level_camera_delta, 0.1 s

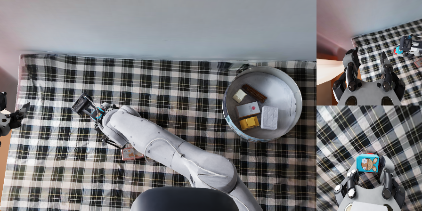R -198 1239 252, -40 87 29, 58 0 81, 56. L -418 1038 254, 28 53 80, 94 1 -33, 60. Camera 1256, 0 97 23, 100 0 0

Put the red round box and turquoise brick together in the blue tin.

R501498501500500500459 L500500500500500500500
